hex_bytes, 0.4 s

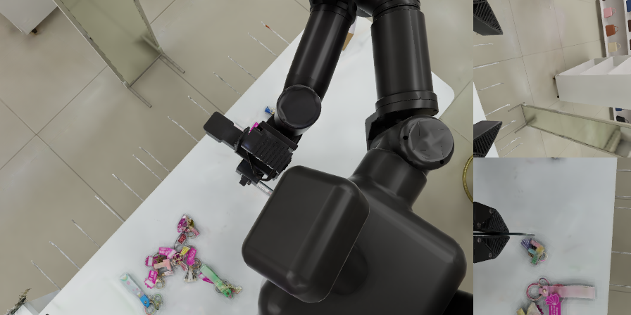R 34 891 104, -6 100 -8, 60 10 80, 3. L -413 754 -206, -42 58 69, 86 1 51, 103. Camera 1007, 0 99 16, 100 0 0

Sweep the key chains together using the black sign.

90AC8A78F7A77FC7E6FFF800800800800800800000
